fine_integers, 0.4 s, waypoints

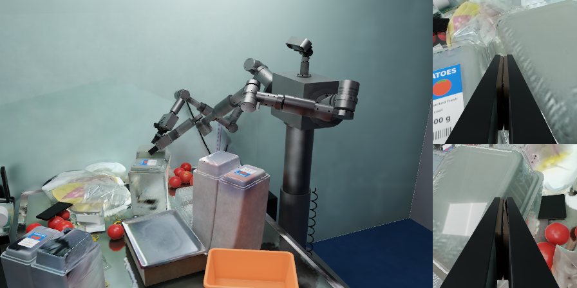R 618 -304 278, 64 28 -72, 10 -95 -28, 0. L 656 -187 271, 65 -42 -63, -59 -81 -6, 0. Camera 976 1617 969, -32 -88 -34, -94 34 0
61782,-30388,27780,-26585,50,-9914,0,65600,-18670,27092,25152,-8576,12343,0

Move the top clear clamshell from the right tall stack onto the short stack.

61972,-30058,29060,-26566,-15,-9862,0,65691,-19021,28534,25127,-8591,12316,0
